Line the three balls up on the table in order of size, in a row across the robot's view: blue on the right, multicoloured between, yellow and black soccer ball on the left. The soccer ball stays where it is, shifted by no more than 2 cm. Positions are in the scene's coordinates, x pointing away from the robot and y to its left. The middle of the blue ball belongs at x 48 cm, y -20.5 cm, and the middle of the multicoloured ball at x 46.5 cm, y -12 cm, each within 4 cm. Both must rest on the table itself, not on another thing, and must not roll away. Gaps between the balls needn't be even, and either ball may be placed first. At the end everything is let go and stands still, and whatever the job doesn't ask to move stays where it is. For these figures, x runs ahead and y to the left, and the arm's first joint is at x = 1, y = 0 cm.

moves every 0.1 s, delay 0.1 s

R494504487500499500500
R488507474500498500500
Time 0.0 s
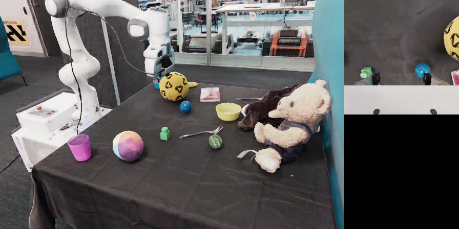C528 R480595505496600502453500412080e378512555

R482511461500496499500
R484509465499497499500
R484510463499497499500
R484510463499496499500
R483511459498495498500
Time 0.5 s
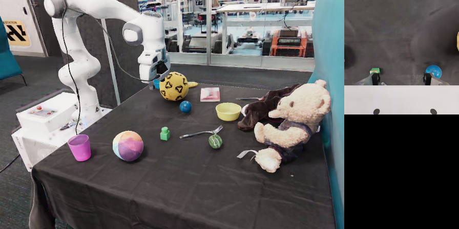C528 R475598494496600503456501410080e379513553

R486509467498496499500
R485510465498496499500
R484510464498496499500
R482511458498495499500
R486509465498496499500
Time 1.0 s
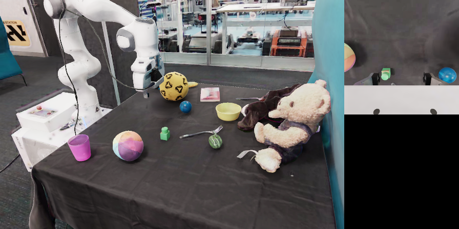C528 R469601482497600502460501409080e380513550

R485509463499497499500
R486509462499496499500
R485510457499496499500
R490507464499497499500
R490507462499497499500
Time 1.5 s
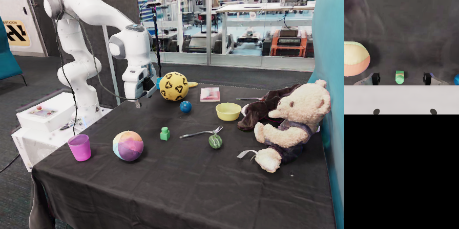C528 R461605469497600501464500407080e382514547

R490508460499496498500
R488509456500496498500
R491507464500497498500
R490507462500497498500
R490508460500497497500
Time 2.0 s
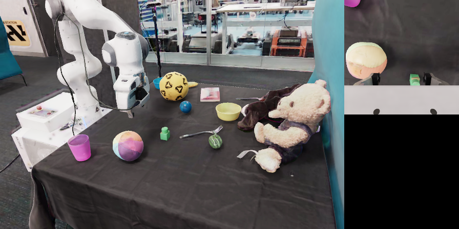C528 R455609456497600500468499405080e386515542

R489508457500496497500
R491507463500497497500
R493507466500498498500
R495505470
R497504473500498498500
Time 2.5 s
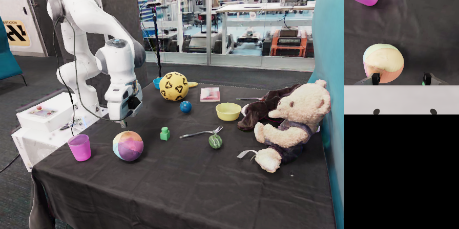C528 R450612445498600500471500404080e390518538

R497503475500498498500
R498502478500498498500
R498502481
R499501483
R499501484
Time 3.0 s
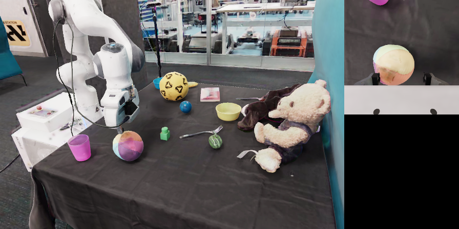C528 R447614439498600500473499404080e392519534

R499500484500499497500
R499500484500499497500
R500500486
R501500489
R502499491
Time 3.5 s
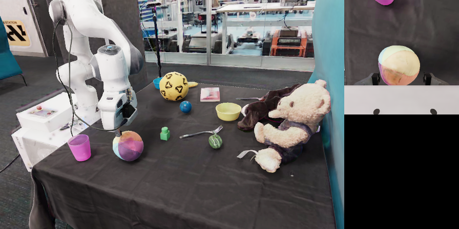C528 R446615436498600500474500403080e393520533

R503499493
R503498493
R503498493
R503498493
R503498493
R503498493
R502499494
R501500495
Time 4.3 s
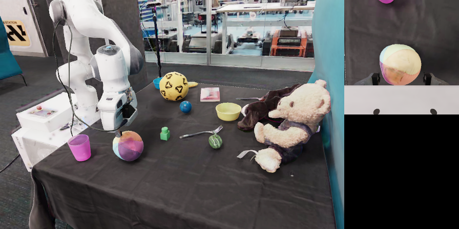C528 R446614435500600500474500403080e394520532

R500501497
R500500499
hold
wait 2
R500513500
R500525500
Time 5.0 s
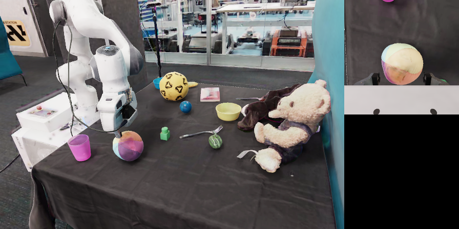C528 R447615434500600500474500403080e394521531

R500535500
R499540502
R499534503
R499526504
R498516504
